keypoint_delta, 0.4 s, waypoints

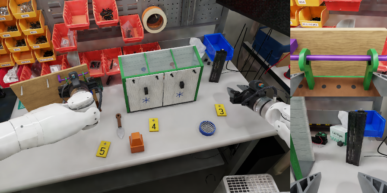R 363 621 618, -27 33 91, 96 0 28, 46. L -314 577 635, -38 35 86, 92 0 40, 82. Camera 774, -3 73 69, 100 3 0

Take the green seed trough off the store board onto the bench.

R500500500504500501496500499 L500500501495500498504500502
